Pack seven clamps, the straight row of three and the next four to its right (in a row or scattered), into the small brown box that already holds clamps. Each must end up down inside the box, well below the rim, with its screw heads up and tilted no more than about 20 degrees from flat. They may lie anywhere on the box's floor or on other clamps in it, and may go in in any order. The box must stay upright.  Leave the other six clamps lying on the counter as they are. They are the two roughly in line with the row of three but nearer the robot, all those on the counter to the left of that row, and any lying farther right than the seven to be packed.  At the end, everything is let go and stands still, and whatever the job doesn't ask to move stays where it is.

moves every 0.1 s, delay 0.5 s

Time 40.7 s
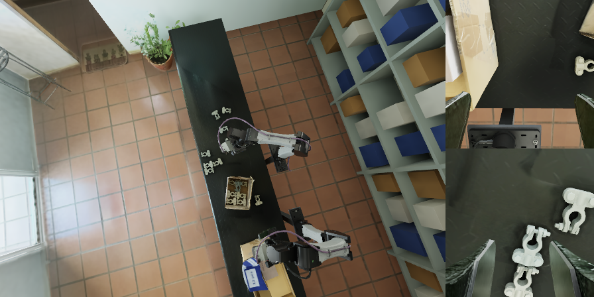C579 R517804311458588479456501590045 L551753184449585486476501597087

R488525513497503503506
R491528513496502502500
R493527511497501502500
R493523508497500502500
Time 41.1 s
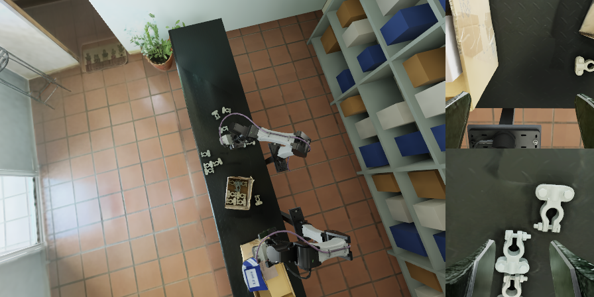C579 R515807319450585485470498595045 L551753184449585486476501597087

R493521506497499503500
R493520506497499502500
R494521505497499502500
R495521505498499502500
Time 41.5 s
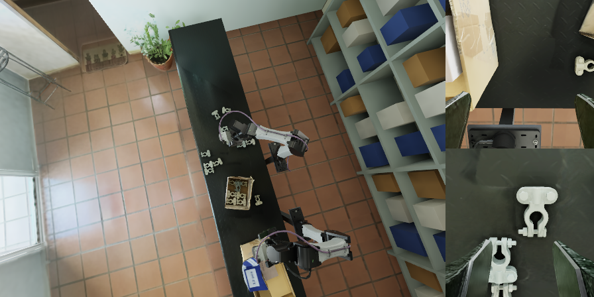C579 R513811324448584488475499597050 L551753184449585486476501597087

R495520504498499502500
R496518502498498501500
R496516500497498501500
R497515499497498501500
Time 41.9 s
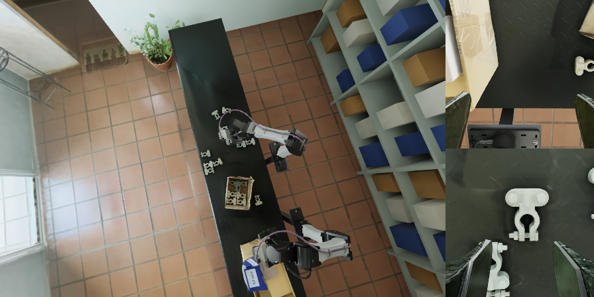C579 R512814327447584488476499597050 L551753184449585486476501597087

R497514499497498501500
R497514499497499501500
R498512499
R498507499
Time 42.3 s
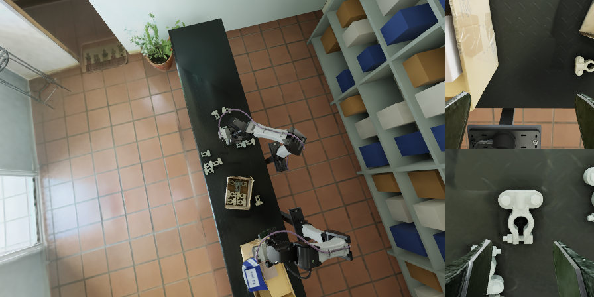C579 R512815328447584488477498597050 L551753184449585486476501597087

R497502500
hold
hold
R502501500
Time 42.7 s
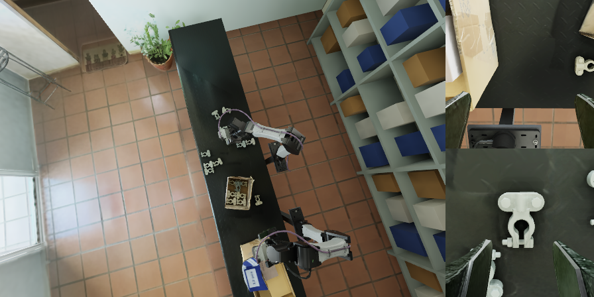C579 R512817328447584486476500597050 L551753184449585486476501597087

R502502500
R502501500
R502501500
hold
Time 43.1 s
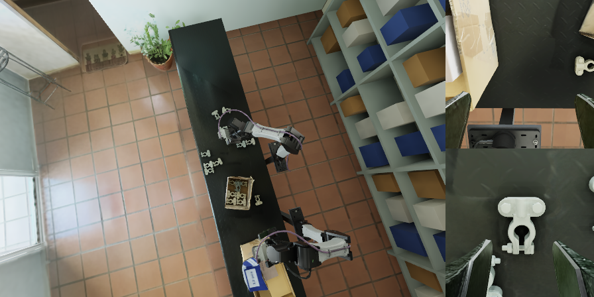C579 R511818328445582486475501597050 L551753184449585486476501597087

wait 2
R501512499
R501523499500499499500
R500529499
R496527501
R492516503502499504500
R490508504503499505500
R491501504503499505500
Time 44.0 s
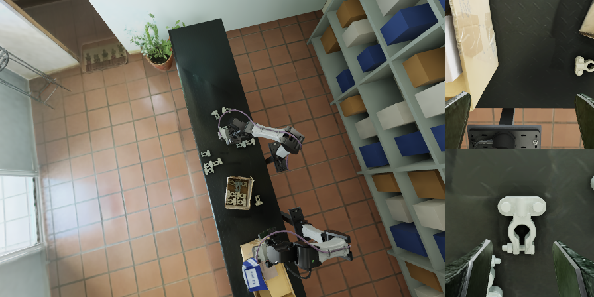C579 R512820328446583485475502597050 L551753184449585486476501597087

R492498503502500504500
R494498502501500503500
R495498501
R496499501
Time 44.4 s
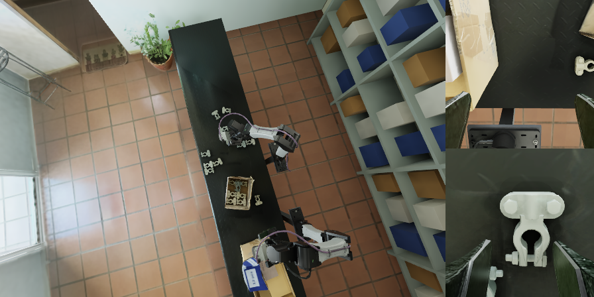C579 R513830327449584484475503597050 L551753184449585486476501597087

R497499501
R497499500
hold
R499500500500500500460
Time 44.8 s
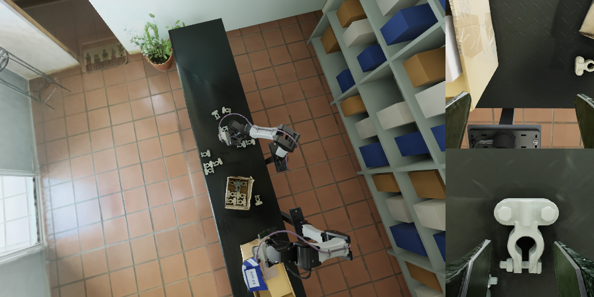C579 R512830328447583485475502597050 L551753184449585486476501597087

R499500500500500500460
R499500499500500500465
R500500499500500500472
R500500499500500500472
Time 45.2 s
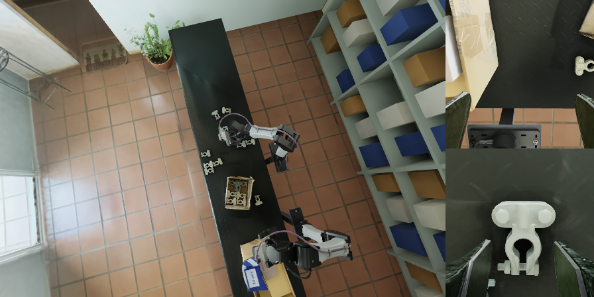C579 R512830328446583485475501597050 L551753184449585486476501597087

R500500499500500500472
R500488499
R500476499
R501457497
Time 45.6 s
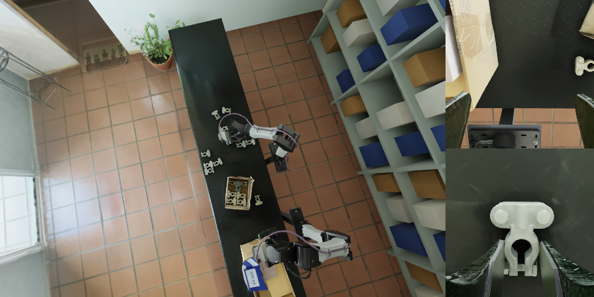C579 R511830328446583485474500597029 L551753184449585486476501597087

R500438495
R500425486501496502490
R503423476500493501490
R511433462498486498490
R517441455497481496490
R520451452497477495490
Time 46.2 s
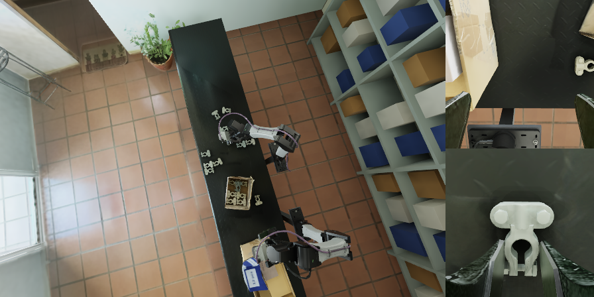C579 R512826328447584485474502597029 L551753184449585486476501597087

R520456452497474496490
R520461452497473497490
R520464453498473498490
R518472465498480499490
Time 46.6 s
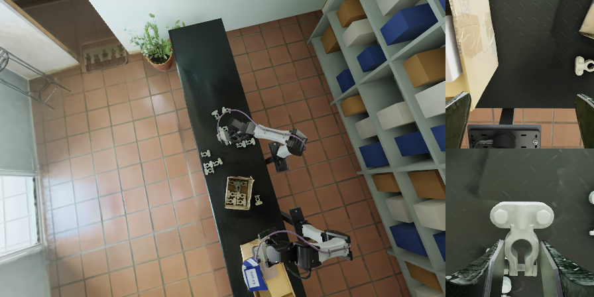C579 R509806321446582481466500594029 L551753184449585486476501597087

R517474465498480499490
R517475463498478499490
R514476470498482500490
R514479464498480500490
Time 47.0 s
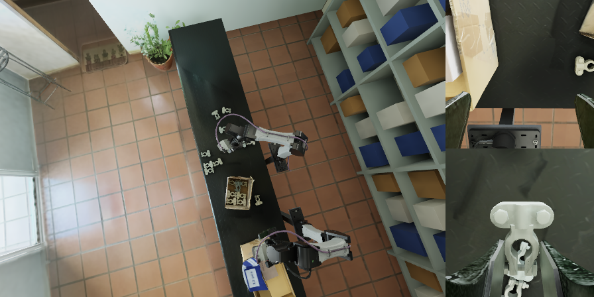C579 R512796306457583465442504581029 L551753184449585486476501597087

R516483462498479498490
R513484469498483498490
R513485465498481498490
R515487463498479497490
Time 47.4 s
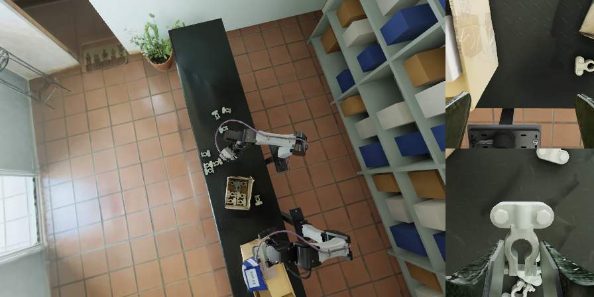C579 R514791295465583456426505567029 L551753184449585486476501597087

R513488471499483497490
R514488466498481497490
R516489464498479497490
R514489471498483497490
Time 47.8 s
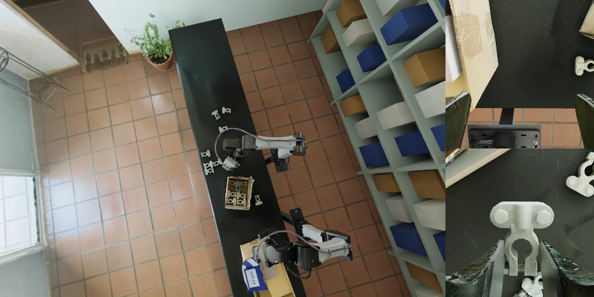C579 R516789285474582450416506553029 L551753184449585486476501597087

R516490467498481497490
R517491465498480496490
R514490472499483497490
R516492467499482496490
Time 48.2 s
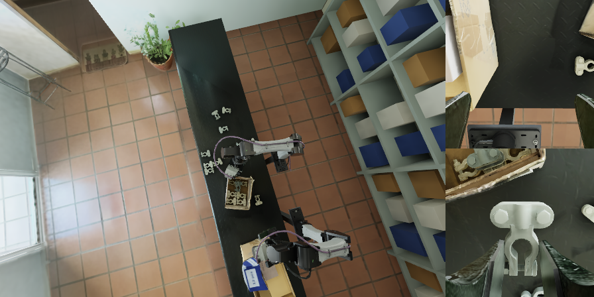C579 R517788276484583446408508538029 L551753184449585486476501597087

R518492466499481496490
R516492471499483496490
R518494466499484496490
R518494466499486496490
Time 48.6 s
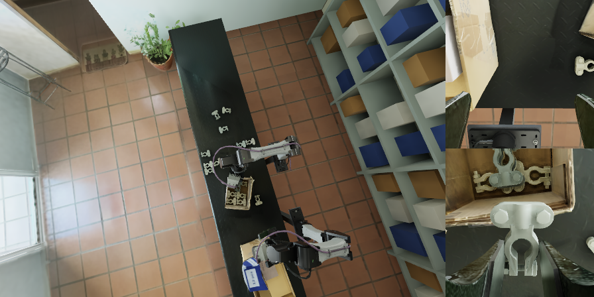C579 R519788265496583444402509520029 L551753184449585486476501597087

R517494465499487496490
R515493474499490496490
R513493479500494496490
R513493483500496497490
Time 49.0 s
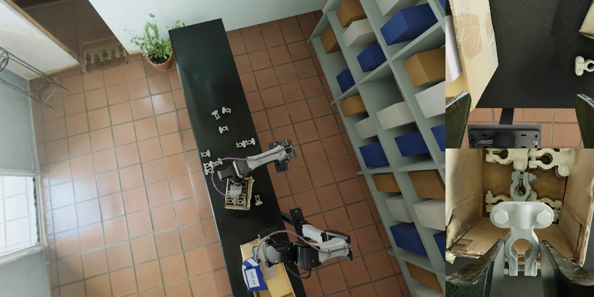C579 R521789253508583444401510502029 L551753184449585486476501597087

R512493483500498497490
R511493484500498497490
R507493486
R504492488
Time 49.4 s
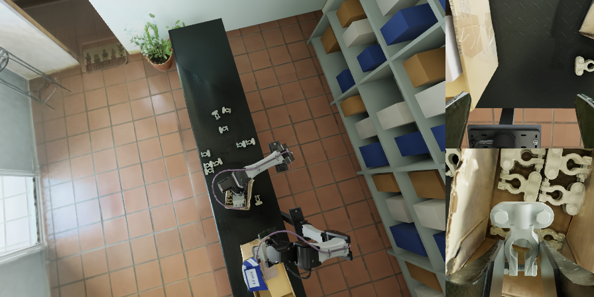C579 R523791242516582445401511489029 L551753184449585486476501597087

R503492489
R503492488
R502492488
R501492488
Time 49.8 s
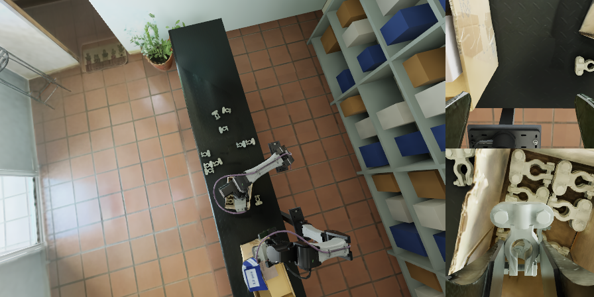C579 R526791238519582447402513485029 L551753184449585486476501597087

R500491491
R499491494
R499490496
R500491497
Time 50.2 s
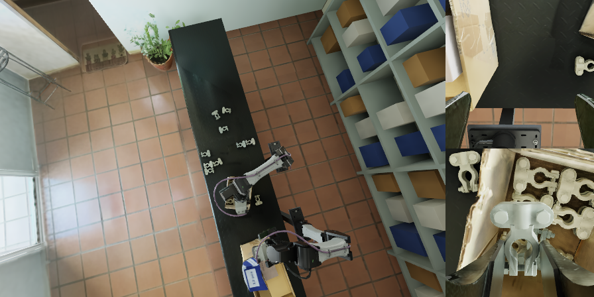C579 R527792235521582447402515485029 L551753184449585486476501597087

R500491497
R500491497
R500492498
R502495499
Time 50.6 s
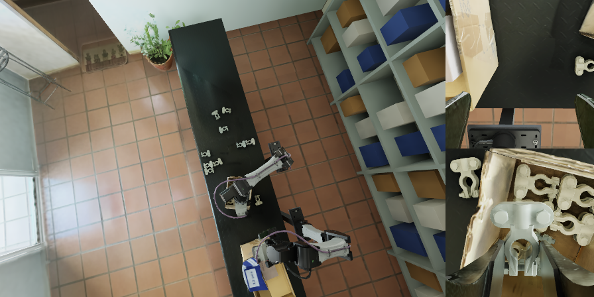C579 R527792233521582447402516486029 L551753184449585486476501597087

R502498501
R503500501
R502500501
R502500501
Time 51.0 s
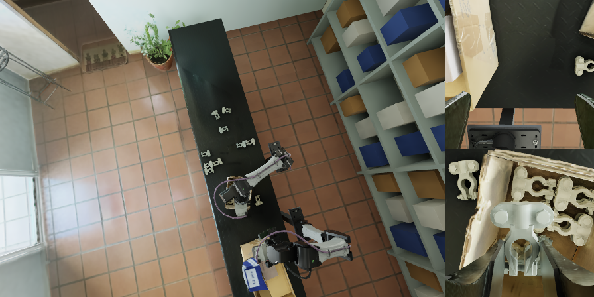C579 R527790232519582446402514486029 L551753184449585486476501597087

R502500501
R502500501
R502500501
R502500501
R502500501
R502500501
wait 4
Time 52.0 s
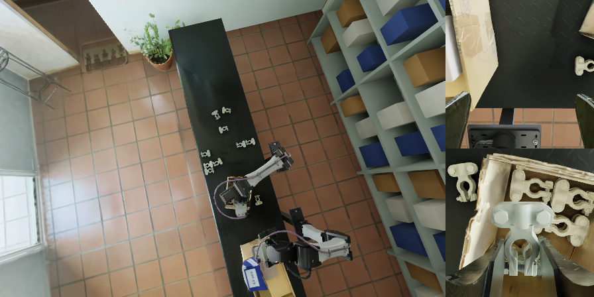C579 R527790232519582446402513486029 L551753184449585486476501597087

R500514501500498500490
R500529501500497500490
R500538501500497500490
R497545500499497501490
R492546496497497504490
R490547495496497505490
R490548495496498504490
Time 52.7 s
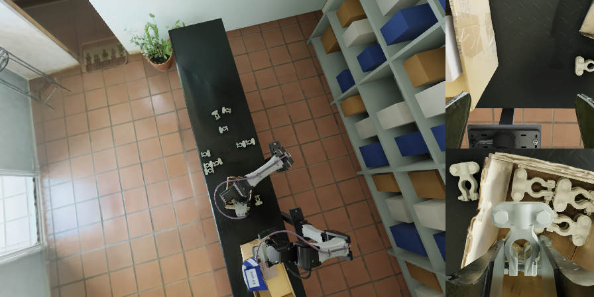C579 R527791233520582447402515486029 L551753184449585486476501597087

R489547494496498505490
R490538494496498505490
R491530494496498505490
R491518495496498505490
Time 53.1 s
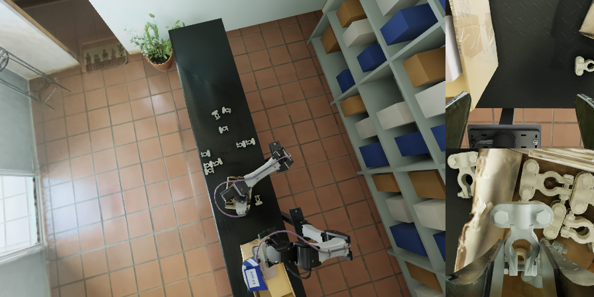C579 R530803234525583449403520485029 L551753184449585486476501597087

R492512496497499504490
R494509498498499503490
R496509499498499502490
R497509500
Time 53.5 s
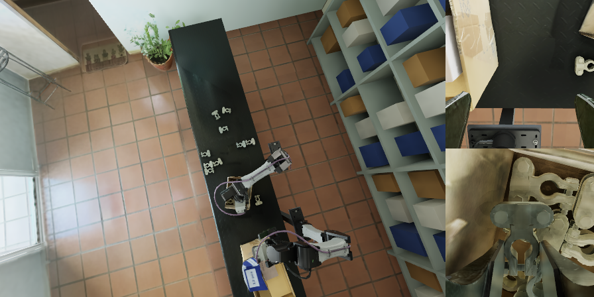C579 R530815234525582449403520484029 L551753184449585486476501597087

R498509500
R499508500
R499505500
R499502499499499501514
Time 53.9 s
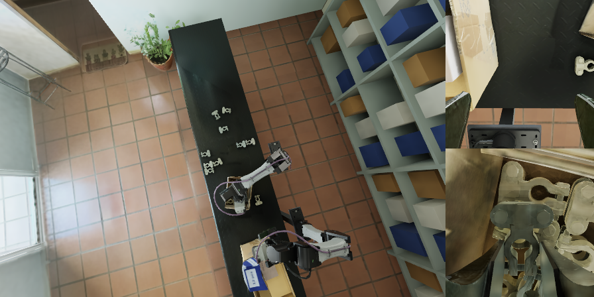C579 R528817233523582448403517484029 L551753184449585486476501597087

R499500499499499501512
R500500500500500500511
hold
R501500502
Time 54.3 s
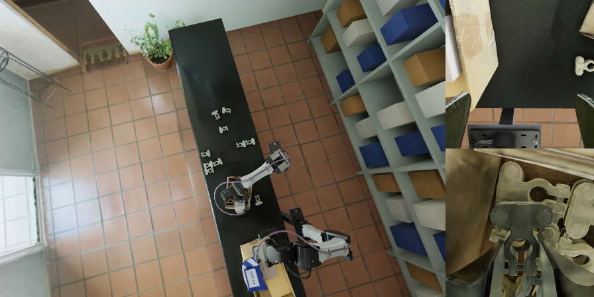C579 R528819233523582447403516483029 L551753184449585486476501597087

R501501502
R501488502
R501475502
R499458501
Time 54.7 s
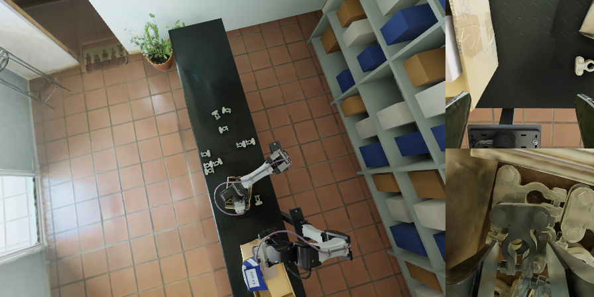C579 R528819232522581446403515482039 L551753184449585486476501597087

R499442501
R501433502
R506430505
R509432508
R511435509
R513453510502500498500
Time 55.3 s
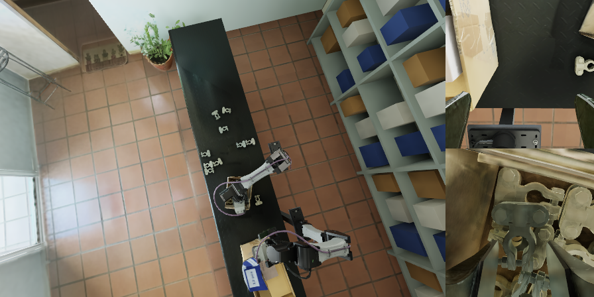C579 R527815232523581446403515482039 L551753184449585486476501597087

R513470510503500498500
R513484510503500497500
R510485508
R507485506
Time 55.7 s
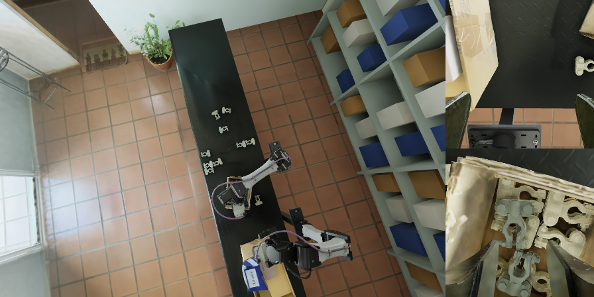C579 R524796230521581445403512481039 L551753184449585486476501597087

R505485505
R504486504
R502488503
R501491502
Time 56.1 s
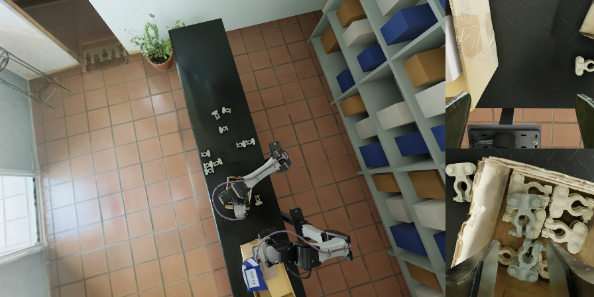C579 R526792231523581447403515482039 L551753184449585486476501597087

R500496501
hold
R499502501
R499502501
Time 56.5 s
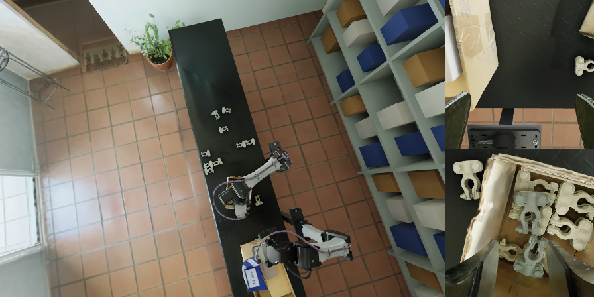C579 R527790232524582447403516482039 L551753184449585486476501597087

R499502501
R499502500
R499502500
R499502500
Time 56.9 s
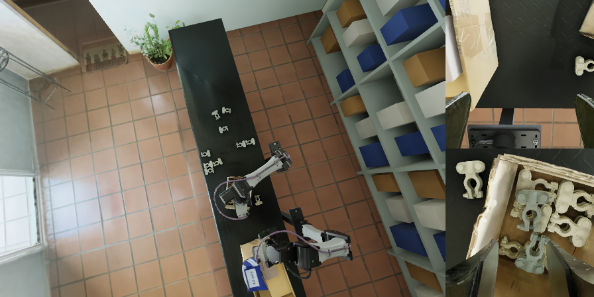C579 R527788232523582447403515482039 L551753184449585486476501597087

R499502500
R499502500
R499502500
R496502515500501500500
R493502529500502500500
R493502531
R494502536500504500500
R497502538500505499500
R497503541500506499500
R494503544500510499500
R495504544500512499500
R496505541500512499500
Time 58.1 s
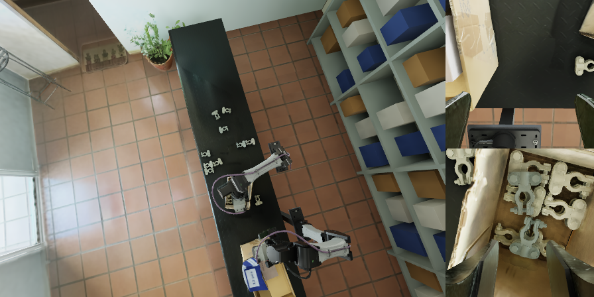C579 R524788239519582446402513485039 L551753184449585486476501597087

R494505541499515501500
R491506540499516502500
R490506534499515503500
R486506534499516504500
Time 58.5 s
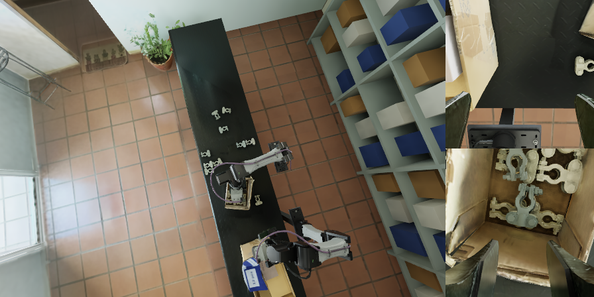C579 R521788252514582445401512494039 L551753184449585486476501597087

R485508535500518504500
R486508533500517503500
R484508535500518503500
R484508537500519503500
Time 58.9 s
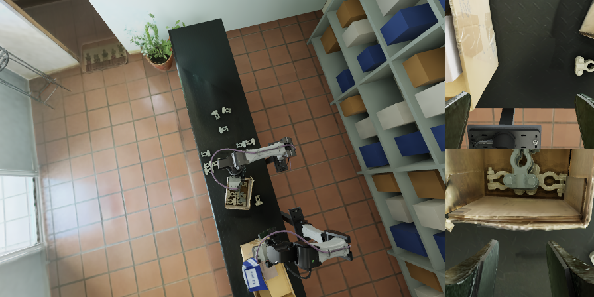C579 R520789266505582443401513510039 L551753184449585486476501597087

R486509534500518503500
R485509536501519503500
R484509537501519504500
R485509534501518503500
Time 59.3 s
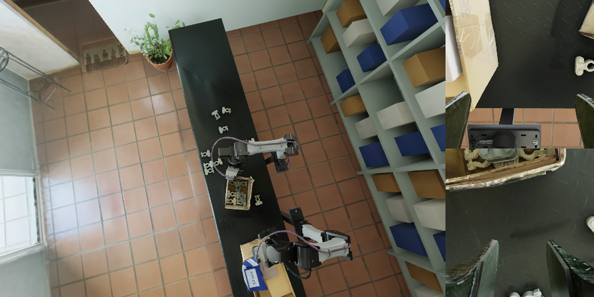C579 R518791278494582444404511526039 L551753184449585486476501597087

R485511537501519503500
R484511538501520504500
R485511535501518504500
R484511538502519504500
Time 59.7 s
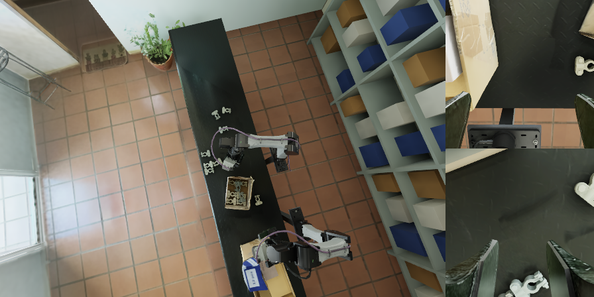C579 R515793289483583446410510543039 L551753184449585486476501597087

R483512539502520504500
R484512537501518504500
R484515539501519503506
R483518540501520503506
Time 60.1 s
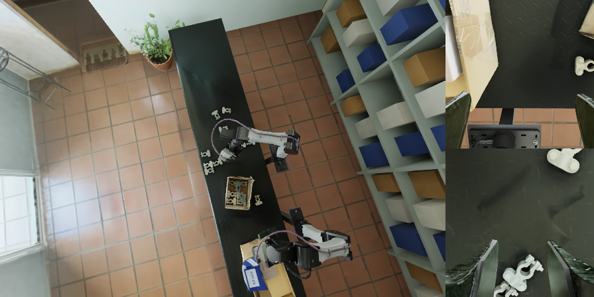C579 R512796301473583451420509559039 L551753184449585486476501597087

R484520537501519502500
R484525539501518501500
R483528541501518500500
R483529543501518500500
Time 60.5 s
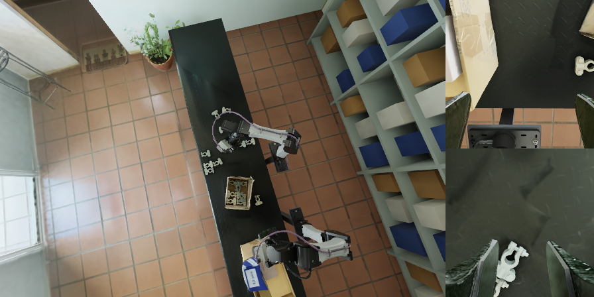C579 R510798312463583459432505573040 L551753184449585486476501597087

R483531544501516500505
R483531543501514501505
R484530542501512501500
R485523532501509502500
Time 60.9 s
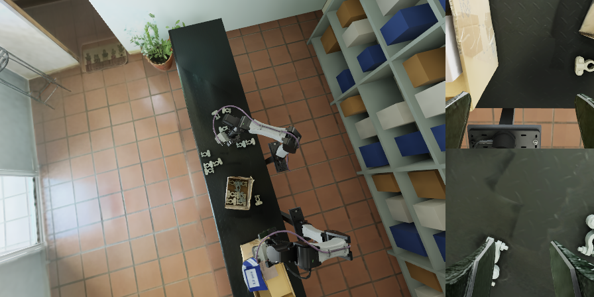C579 R507801322454583467445502583045 L551753184449585486476501597087

R485518528501506503500
R484515526502504504500
R485515526502503503500
R485514525502503503500
